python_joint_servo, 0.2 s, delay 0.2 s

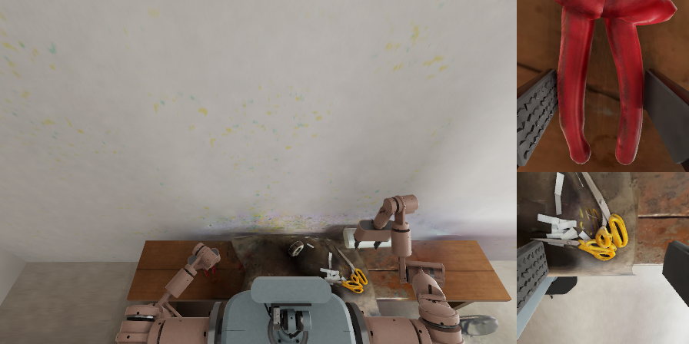R joints -54 66 90 -103 29 139 9, 416 -418 278, -2 -1 -100, -1 -100 1, 82. L joints -97 -81 127 -96 -3 91 -57, 424 362 34, 16 5 -99, 34 -94 1, 58. Camera -114 49 1408, 66 2 -75, 0 -100 -3
right.servo_j([-0.941, 1.147, 1.568, -1.806, 0.512, 2.428, 0.154])
right.gripper.move(0.082)
left.servo_j([-1.695, -1.415, 2.213, -1.678, -0.057, 1.588, -1.002])
left.gripper.move(0.058)

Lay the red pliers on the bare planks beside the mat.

right.servo_j([-0.937, 1.150, 1.565, -1.800, 0.509, 2.424, 0.153])
left.servo_j([-1.698, -1.418, 2.214, -1.656, -0.058, 1.577, -1.000])
left.gripper.move(0.052)
